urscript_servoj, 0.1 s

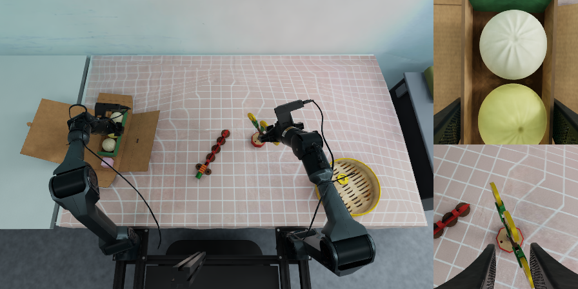R joints 11 79 -67 7 45 -10, 360 -207 221, 56 19 -81, 32 -95 0, 28. L joints 18 112 -78 -13 43 32, 428 406 59, 30 -3 -95, -10 -99 0, 68. Camera 6 -21 1016, 35 0 -94, 0 -100 0
servoj([0.1835, 1.3737, -1.1611, 0.1253, 0.7938, -0.1828]) # right
rq_move(184) # right
servoj([0.3121, 1.9501, -1.3663, -0.2287, 0.7514, 0.5583]) # left
rq_move(80) # left

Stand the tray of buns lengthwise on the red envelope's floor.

servoj([0.3154, 1.9900, -1.3378, -0.2543, 0.6886, 0.5899]) # left
rq_move(95) # left
